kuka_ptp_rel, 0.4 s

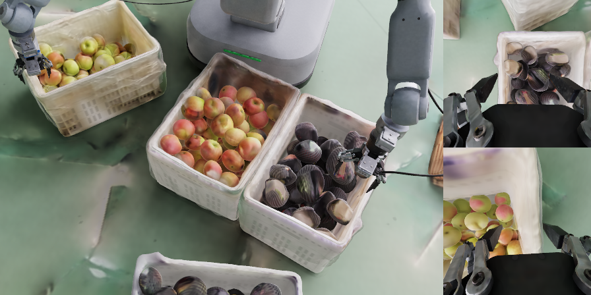R joints -141 -37 42 51 70 -9 -42, 465 -662 254, 9 -10 -99, 72 -68 13, 84. L joints 111 53 -20 -75 -128 21 30, 563 485 401, 34 -12 -93, -20 -98 6, 101. Camera 1193 262 1496, -48 -13 -86, -33 94 4

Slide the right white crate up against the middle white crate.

R: PTP_REL {A1 -0.30, A2 0.20, A3 0.15, A4 -1.02, A5 -0.73, A6 -0.31, A7 -0.74}
R: GRIP(83.1)
